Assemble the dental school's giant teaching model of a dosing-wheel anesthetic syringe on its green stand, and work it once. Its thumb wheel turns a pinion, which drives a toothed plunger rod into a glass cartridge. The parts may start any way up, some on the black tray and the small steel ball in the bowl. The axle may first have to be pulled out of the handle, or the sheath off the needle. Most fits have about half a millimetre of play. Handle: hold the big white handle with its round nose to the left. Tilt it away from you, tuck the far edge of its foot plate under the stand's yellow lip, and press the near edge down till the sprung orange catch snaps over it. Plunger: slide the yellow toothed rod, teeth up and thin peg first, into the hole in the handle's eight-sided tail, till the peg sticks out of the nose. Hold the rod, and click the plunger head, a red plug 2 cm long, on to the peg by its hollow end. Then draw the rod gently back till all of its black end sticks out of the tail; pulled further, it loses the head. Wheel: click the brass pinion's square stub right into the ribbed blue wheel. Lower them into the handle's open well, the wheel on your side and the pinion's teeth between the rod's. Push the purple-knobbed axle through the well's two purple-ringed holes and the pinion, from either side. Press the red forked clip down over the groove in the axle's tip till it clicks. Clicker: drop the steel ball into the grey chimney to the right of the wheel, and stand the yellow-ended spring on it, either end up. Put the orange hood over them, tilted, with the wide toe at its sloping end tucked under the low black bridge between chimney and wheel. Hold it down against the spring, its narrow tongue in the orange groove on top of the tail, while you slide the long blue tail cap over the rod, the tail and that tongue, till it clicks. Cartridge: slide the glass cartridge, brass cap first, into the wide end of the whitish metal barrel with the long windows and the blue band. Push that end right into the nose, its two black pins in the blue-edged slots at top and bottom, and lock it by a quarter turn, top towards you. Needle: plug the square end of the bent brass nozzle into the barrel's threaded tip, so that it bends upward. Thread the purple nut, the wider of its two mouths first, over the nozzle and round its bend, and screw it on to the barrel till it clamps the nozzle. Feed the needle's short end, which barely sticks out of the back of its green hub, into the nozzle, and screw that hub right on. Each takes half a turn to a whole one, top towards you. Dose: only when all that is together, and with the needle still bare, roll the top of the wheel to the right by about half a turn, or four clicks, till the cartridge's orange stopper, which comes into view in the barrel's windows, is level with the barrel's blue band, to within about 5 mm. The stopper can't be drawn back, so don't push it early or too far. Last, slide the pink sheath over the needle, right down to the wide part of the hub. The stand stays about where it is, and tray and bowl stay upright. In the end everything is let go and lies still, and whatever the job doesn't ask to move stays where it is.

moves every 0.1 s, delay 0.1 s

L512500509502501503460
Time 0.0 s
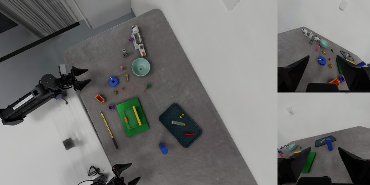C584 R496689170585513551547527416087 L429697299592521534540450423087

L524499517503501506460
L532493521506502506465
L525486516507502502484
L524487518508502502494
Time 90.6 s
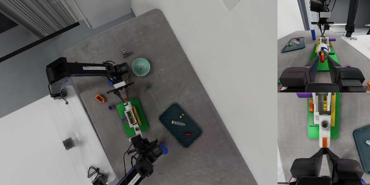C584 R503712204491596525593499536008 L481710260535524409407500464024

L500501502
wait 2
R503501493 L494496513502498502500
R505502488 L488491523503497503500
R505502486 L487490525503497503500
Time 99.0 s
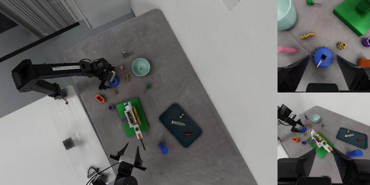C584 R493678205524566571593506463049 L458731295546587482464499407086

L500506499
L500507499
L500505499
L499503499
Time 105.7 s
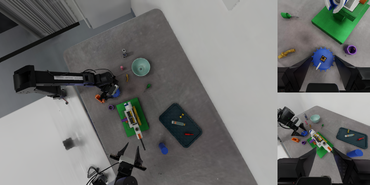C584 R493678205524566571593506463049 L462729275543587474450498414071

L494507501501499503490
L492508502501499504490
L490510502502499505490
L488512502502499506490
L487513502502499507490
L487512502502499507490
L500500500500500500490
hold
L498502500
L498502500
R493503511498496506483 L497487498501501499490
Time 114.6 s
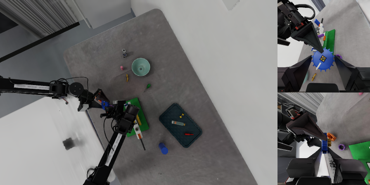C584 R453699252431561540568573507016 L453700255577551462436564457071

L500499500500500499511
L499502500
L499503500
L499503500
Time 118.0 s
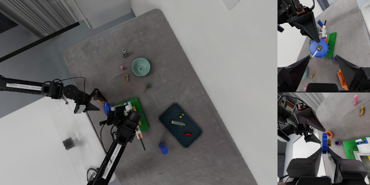C584 R460688244440569540579559516016 L451694253577554465437557447083

R527495474502497485490 L508499493492488508500
R527499473502497485490 L509496493492488506500
R527500472501497485490 L509496493493487506500
R527503470500496485490 L510496493493486506500
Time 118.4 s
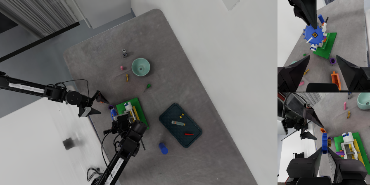C584 R469685236452577542587544521016 L453696250575560471438545435083

R527504470499496485490 L510496494493486505500
R528503470498496485490 L509497494493486504500
R528502469498496486490 L509497494493486503500
R529503467497496486490 L510497494493485503500
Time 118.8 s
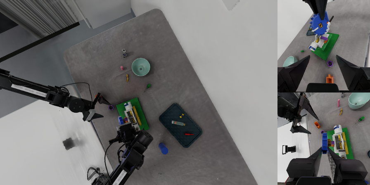C584 R479685225464584541593528525016 L456696246574564478446535423083

R528503467496496486490 L510496494493485502460
R528502468495497486490 L510496493494485501460
R528502468494498487490 L510496493494485501469
R528502467493495487490 L511496494493483500488
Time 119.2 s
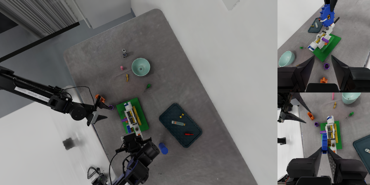C584 R490685215477590537595513528016 L459696243574565485459528413046

R528502467493492488490 L511496494493482499500
R523501472494492490490 L510496494494484499500
R513501484496495494490 L510495493493483498500
R504501492497497498490 L512496492493480497500
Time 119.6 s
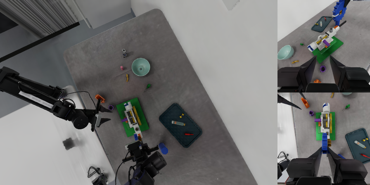C584 R499685205487594531594502534016 L462696240576565495476521405039

R501501496 L513496491492478495500
R501501496 L513496492492477494500
R501501496 L513496493492478492500
R501501496 L512496494492478492500
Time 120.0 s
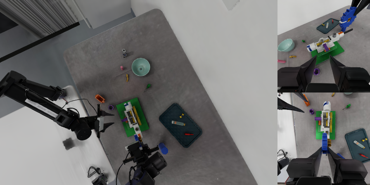C584 R500685204487594530593501536016 L466696235578562508500513401039

R501501497 L512497494492478490500
R501501497 L512497494492478489500
R500502497 L511501497494484492500
R500501497 L510501501497489494500
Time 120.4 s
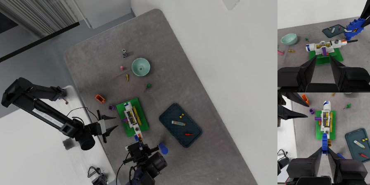C584 R500685204487595530593501536016 L470696232580556522525503403039

R501501498 L508502502499493496500
R500501498 L508502502499494496500
R500501497 L508501501499495496500
R500501497 L509501501499495496500
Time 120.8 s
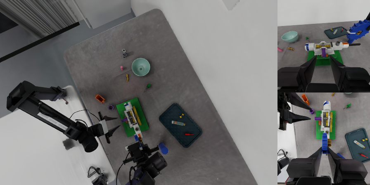C584 R500685204487595530593501536016 L472699231580554527532500405039

R500501498 L508501502499495496500
R500501498 L506499502500496497500
R501501497 L504497503500497497500
R500501497 L503497503500498498500
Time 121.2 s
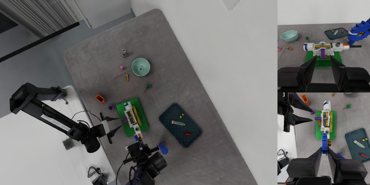C584 R500685204487595530593501536016 L474700231580552528534498406039

R500501498 L502497503
R500501498 L501498503
R500501498 L501498503
R500501498 L501498503
R500501498 L501498503
R500501498 L501498503
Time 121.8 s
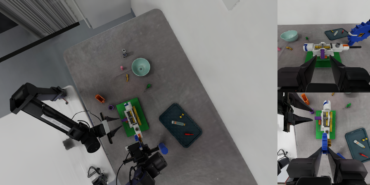C584 R500685204487595529593501536016 L475699231581552528535497406039

L501498503
L501498502
L501499501
hold
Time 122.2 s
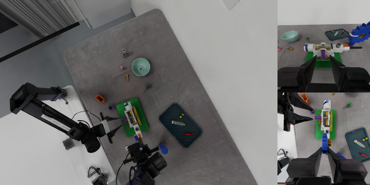C584 R500685203487595529593501536016 L475699231581551529536498407039

hold
L505506502
L509511503501499499500
L509513503
L507511502
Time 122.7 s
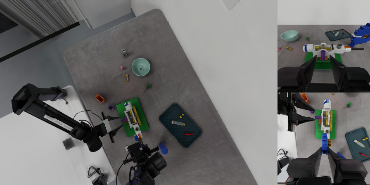C584 R500685203487595529593501536016 L477701232581551530537497407039

L506509502
L505509502
L504509501
L504509500
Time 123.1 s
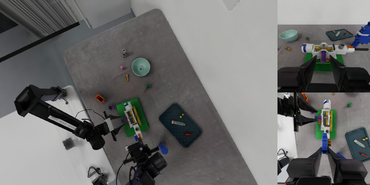C584 R500685203487595529593501536016 L479704233581550531538497407039

L503508499
L503508499
L503508499
L502506499
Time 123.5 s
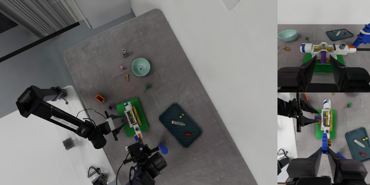C584 R500685203487595529593501536016 L480706234581550531538497407039

L501504499
L500503499501501501462
L500503499501501501462
L500503499501501501477
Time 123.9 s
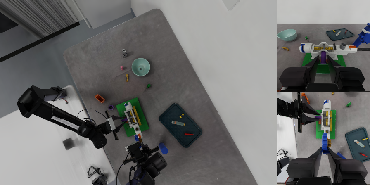C584 R500685203487595529593501536016 L481707234581550531538497407021

L499503500501501501485
L499503500501501501485
L500503500501500501485
L500503500
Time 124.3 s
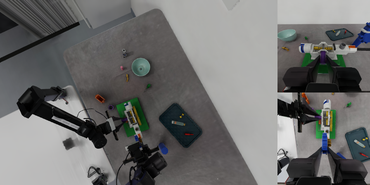C584 R500685203487595529593501536016 L481707234581550531537497407017

L499503500
L499503500
L499503500
L499502500
L499502500
L499503500
L499503500
L499503500
L499503500
L499502500
L499502500
L499502500
L499503500
L499502500
L499502500
L499502500
L499502500
L499502500
L499502500
L499502500
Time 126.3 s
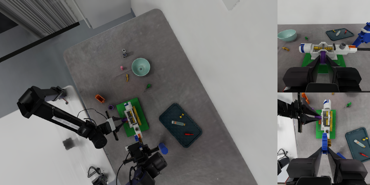C584 R500685203487595529593502536016 L481707234581550531537498407017

L499502500
L499502500
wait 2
L497502498
L494501497
L492501496
L492502496
L491502496
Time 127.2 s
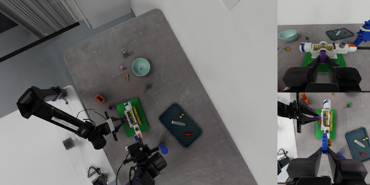C584 R500685203487595529593502536016 L479707233581549532538499407017

L491501496
L500500500500500500490
hold
hold
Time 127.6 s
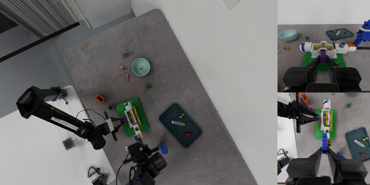C584 R500685203487595529593502536016 L479707233581549532538498407017

hold
L499499499499501501490
L499499499499502503490
L497500498499502503490
L494501497
L493501496
L492501496
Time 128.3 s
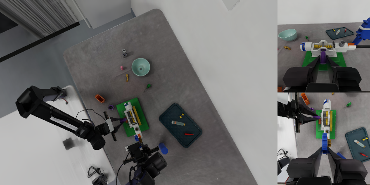C584 R500685203487595529593502536016 L478707233580550532537500407017

L494500496
L494500496
L493501496
L493501496
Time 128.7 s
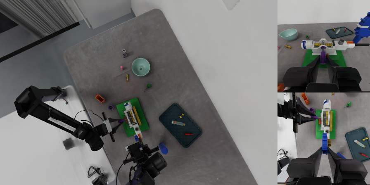C584 R500685203487595529593502536016 L476707232580550532537500407017

L493501496
L493500496
L494500497
L493500497
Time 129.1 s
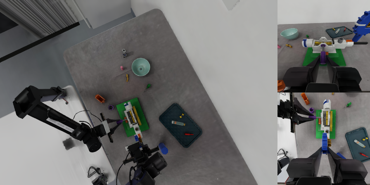C584 R500685203487595529593502536016 L473707231580550532537500407017

L493500496
L493501496
L494500496
L493500496
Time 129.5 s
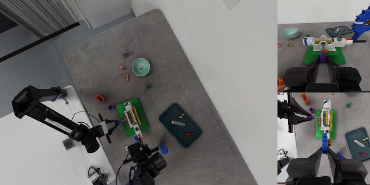C584 R500685203487595529593502536016 L471707230580551532537500407017

L494500497
L493500496
L494500497
L496499497
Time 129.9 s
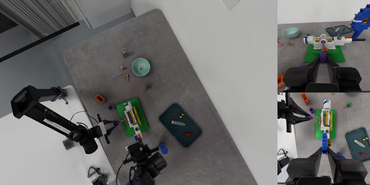C584 R500685203487595529593502536016 L468708229580551532536501407017

L497496497497499498490
L497493496497499497490
L498492497497499497490
L501492499497499496490
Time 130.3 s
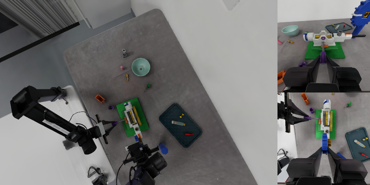C584 R500685203487595529593502536016 L466709228579553531535502406017

L503492500497499496490
L504491499498499496490
L504490499498499496490
L504490499498498496490
